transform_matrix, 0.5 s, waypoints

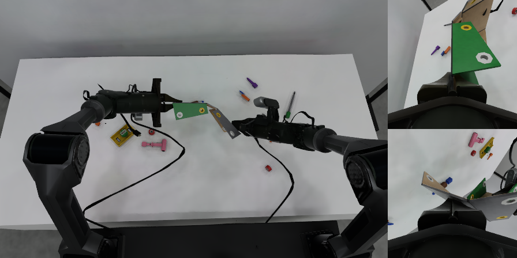R 363 -81 150, 40 73 -55, -26 67 70, 0. L 426 103 181, 26 -81 -53, -88 3 -47, 3. Camera 20 38 954, 38 2 -93, -1 -100 -2
right matrix: -0.880 -0.261 0.396 0.363 0.133 0.665 0.735 -0.081 -0.455 0.699 -0.551 0.150; gripper: 0.000
left matrix: -0.398 -0.880 0.260 0.426 -0.588 0.027 -0.808 0.103 0.704 -0.475 -0.528 0.181; gripper: 0.003

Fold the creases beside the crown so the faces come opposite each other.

right matrix: -0.845 -0.155 0.511 0.339 0.306 0.645 0.701 -0.047 -0.438 0.749 -0.498 0.138
left matrix: -0.399 -0.880 0.258 0.426 -0.587 0.029 -0.809 0.104 0.705 -0.474 -0.528 0.180; gripper: 0.000
